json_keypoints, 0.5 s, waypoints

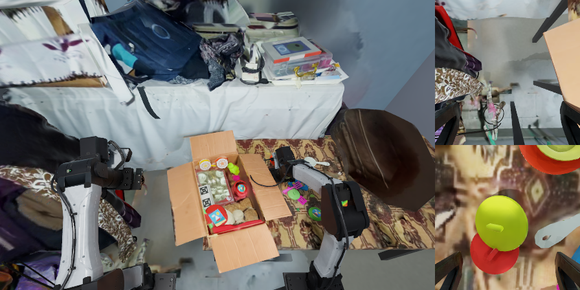R 434 -244 39, 37 3 -93, 7 -100 0, 89. L 276 356 294, 45 0 -89, 0 -100 0, 98. Camera -67 44 882, 65 0 -76, -1 -100 0
{"right": {"points": [389.1, -247.1, 150.6, 429.9, -189.5, 39.3, 437.6, -298.3, 39.2]}, "left": {"points": [221.9, 356.9, 401.5, 275.5, 297.3, 294.4, 275.6, 415.5, 293.9]}}

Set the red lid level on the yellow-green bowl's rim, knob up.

{"right": {"points": [391.8, -239.2, 127.3, 431.3, -183.0, 14.8, 436.5, -291.6, 15.0]}, "left": {"points": [221.8, 356.9, 401.5, 275.5, 297.3, 294.5, 275.5, 415.5, 293.9]}}
